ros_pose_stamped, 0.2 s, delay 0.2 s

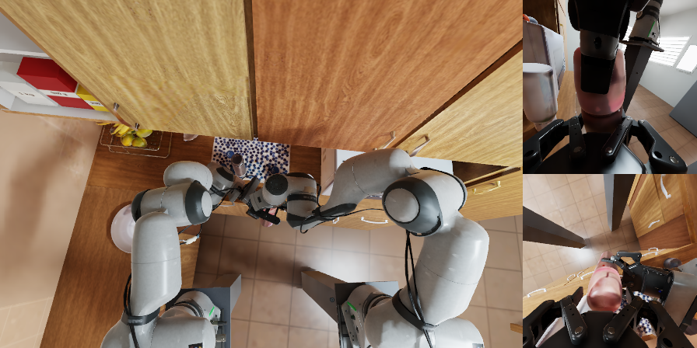R 393 10 264, -2 1 -100, 46 89 0, 89. L 370 11 181, -54 -79 -30, -84 50 21, 70. Camera 204 63 1457, 26 -1 -96, -3 -100 0
right_pose: {position: {x: 0.3933, y: 0.0097, z: 0.2640}, orientation: {x: -0.235, y: -0.972, z: -0.003, w: 0.009}}
right_gripper: {position: 0.0891}
left_pose: {position: {x: 0.3701, y: 0.0106, z: 0.1808}, orientation: {x: 0.451, y: -0.669, z: 0.217, w: 0.549}}
left_gripper: {position: 0.0701}

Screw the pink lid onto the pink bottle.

right_pose: {position: {x: 0.3917, y: 0.0124, z: 0.2656}, orientation: {x: -0.232, y: -0.967, z: -0.024, w: 0.101}}
right_gripper: {position: 0.0488}
left_pose: {position: {x: 0.3701, y: 0.0106, z: 0.1809}, orientation: {x: 0.451, y: -0.669, z: 0.217, w: 0.549}}
left_gripper: {position: 0.0299}
